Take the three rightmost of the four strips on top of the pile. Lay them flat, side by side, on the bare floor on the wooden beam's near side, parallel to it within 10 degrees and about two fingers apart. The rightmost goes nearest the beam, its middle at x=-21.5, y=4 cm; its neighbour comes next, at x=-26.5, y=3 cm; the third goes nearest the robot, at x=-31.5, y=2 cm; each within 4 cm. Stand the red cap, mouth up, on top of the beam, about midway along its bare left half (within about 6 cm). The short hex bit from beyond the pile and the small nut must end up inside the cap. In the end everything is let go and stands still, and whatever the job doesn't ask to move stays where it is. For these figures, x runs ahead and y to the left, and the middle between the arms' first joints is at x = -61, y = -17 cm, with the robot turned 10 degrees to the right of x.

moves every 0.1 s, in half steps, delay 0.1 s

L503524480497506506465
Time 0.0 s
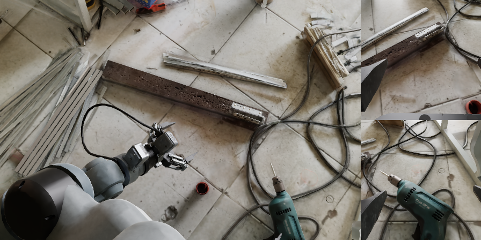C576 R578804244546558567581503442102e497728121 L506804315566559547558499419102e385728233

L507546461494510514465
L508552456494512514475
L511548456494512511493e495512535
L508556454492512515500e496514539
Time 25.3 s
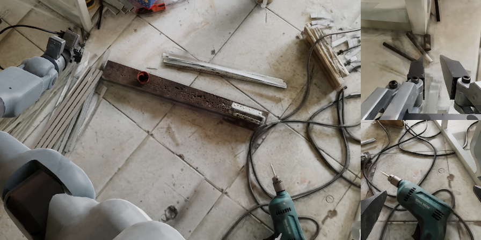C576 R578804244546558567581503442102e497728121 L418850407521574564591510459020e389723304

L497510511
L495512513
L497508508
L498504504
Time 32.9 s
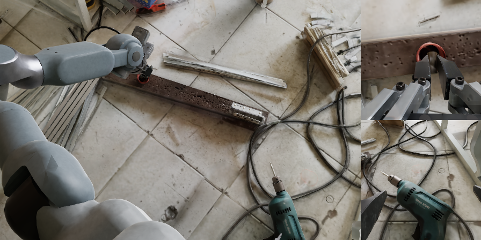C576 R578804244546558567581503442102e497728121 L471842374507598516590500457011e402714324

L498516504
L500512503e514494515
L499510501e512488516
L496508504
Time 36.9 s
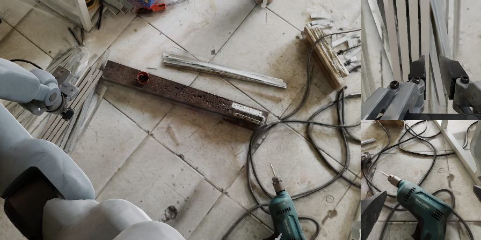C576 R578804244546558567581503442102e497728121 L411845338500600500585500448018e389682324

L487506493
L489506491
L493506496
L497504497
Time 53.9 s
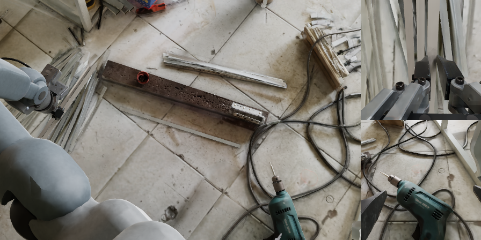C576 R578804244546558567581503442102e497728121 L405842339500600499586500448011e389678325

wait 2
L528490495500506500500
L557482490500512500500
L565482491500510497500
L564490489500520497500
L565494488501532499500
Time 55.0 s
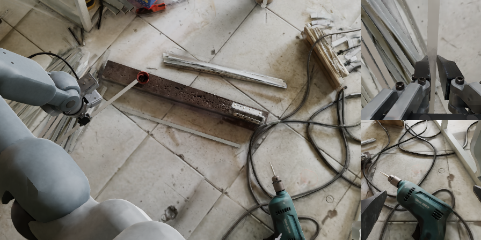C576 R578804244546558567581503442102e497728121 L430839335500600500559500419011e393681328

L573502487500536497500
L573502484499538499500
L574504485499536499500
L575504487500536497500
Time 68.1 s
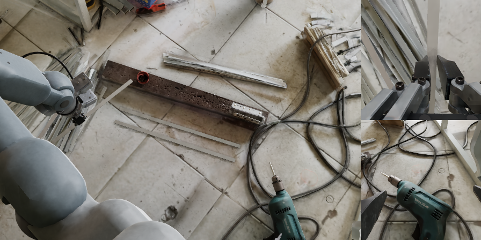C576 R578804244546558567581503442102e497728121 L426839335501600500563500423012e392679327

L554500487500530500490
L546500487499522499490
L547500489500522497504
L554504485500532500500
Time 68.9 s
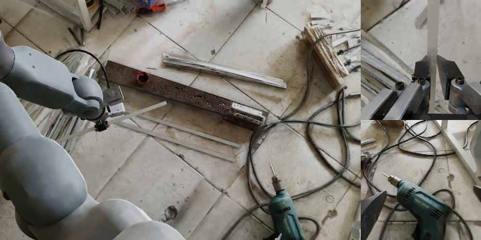C576 R578804244546558567581503442102e497728121 L446840331501600501529500404012e400685333

L540506479497518500500
L549510476501526501490
L554508476500524500490
L550508475499524499504
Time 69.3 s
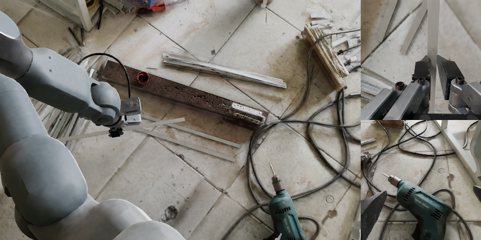C576 R578804244546558567581503442102e497728121 L456841327501600500514500401012e407689337

L556512475500528500500
L547512475500522500500
L549512476499524499490
L550514472499528501490
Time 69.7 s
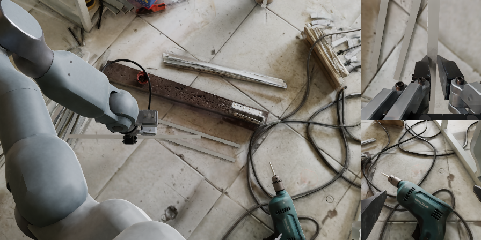C576 R578804244546558567581503442102e497728121 L466843322502600500495500400012e416694341

L546512476500524500504
L545516477500524500500e567514519
L547524475499528501490e586516521
L543518481500524500490
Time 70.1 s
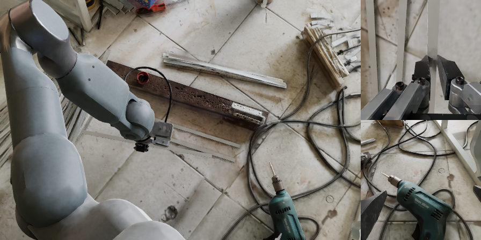C576 R578804244546558567581503442102e497728121 L478847316502600499475499403012e428698344

L529526492501512501504
L521536491
L524536488500502500490e559522502
L519530491e555514503
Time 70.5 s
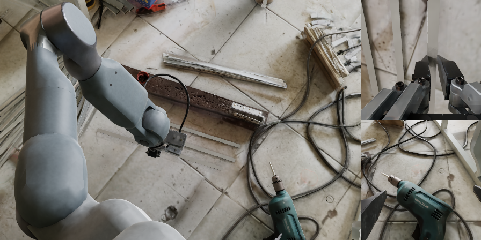C576 R578804244546558567581503442102e497728121 L486852313503600499470500405012e439702345

L509524497501504501504
L506518500
L503516497500500503490
L502516496e533504500
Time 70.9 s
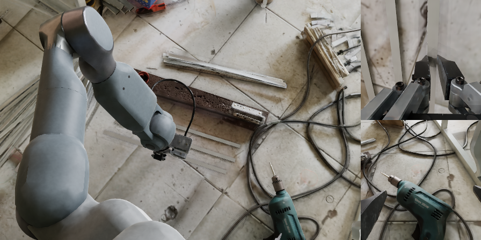C576 R578804244546558567581503442102e497728121 L488856313502600500468500405012e447704345

L504514496500500500504e535500500
L501514501
L497512503
L497510500499498501490
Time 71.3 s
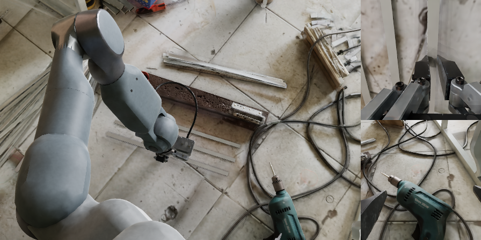C576 R578804244546558567581503442102e497728121 L490858313503600500468501405012e452705345

L497510497e521500499
L499508499500500500514e521498499
L497502503501502501509
L493502504501500501507
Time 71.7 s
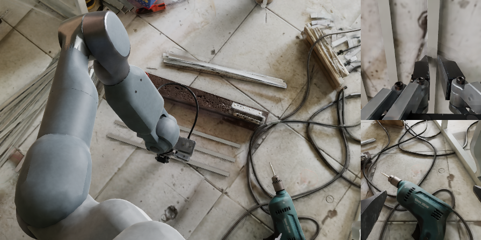C576 R578804244546558567581503442102e497728121 L490859312502600499468500405020e455705344

L496502501
L494502500
L496502498
L496502498
L496500498
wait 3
L481460504
L466420507
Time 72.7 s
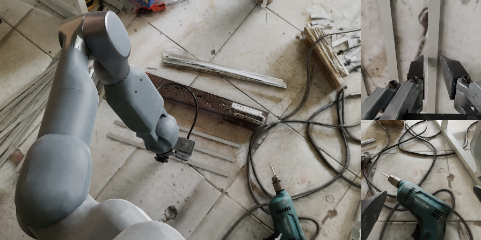C576 R578804244546558567581503442102e497728121 L488857312502600500468500405020e452703345

L450434514500500500540
L444468511499500499540
L430486513499500501540
L453490511500500500540
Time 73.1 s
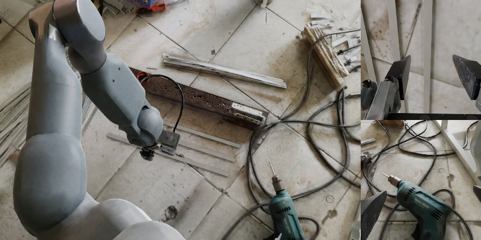C576 R578804244546558567581503442102e497728121 L477848315502600499468500405057e442694347

L456488511501500499539
L446486515500500497526e466472499
L432488518499500501511e460470499
L451490516
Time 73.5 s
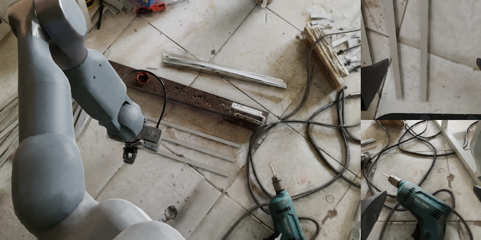C576 R578804244546558567581503442102e497728121 L464846318502600499468500405102e434689347

L464492512
L469492510
L466492510
L476494509
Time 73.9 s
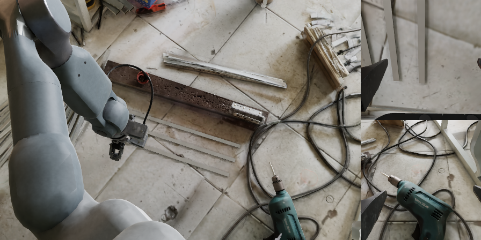C576 R578804244546558567581503442102e497728121 L456845320502600499468500405102e428686346

L481494507
L486496505
L489496505
L490496507
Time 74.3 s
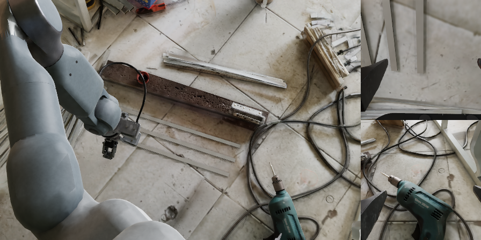C576 R578804244546558567581503442102e497728121 L452844320502600499468500405102e425685345

L489496505
L489496505
L494496505
L500498503
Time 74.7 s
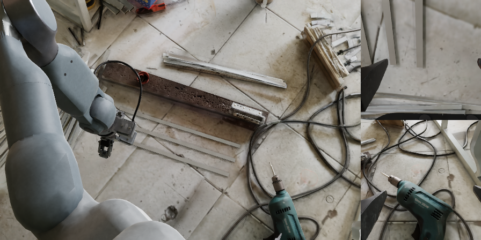C576 R578804244546558567581503442102e497728121 L449843321501600499468499405102e423684345

L506498503
L503498503
L503498503
L504500502
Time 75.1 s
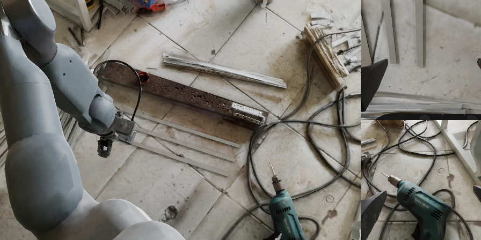C576 R578804244546558567581503442102e497728121 L450843321502600499468500405102e423684345

hold
hold
hold
hold
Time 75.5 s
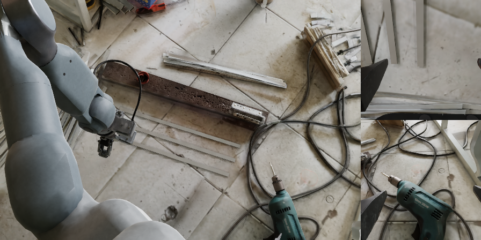C576 R578804244546558567581503442102e497728121 L450843321502600499468500405102e423684345

hold
hold
hold
hold
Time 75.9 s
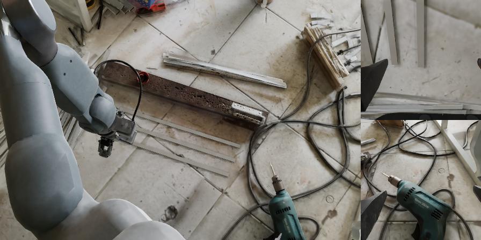C576 R578804244546558567581503442102e497728121 L450843321502600499468500405102e423684345

done
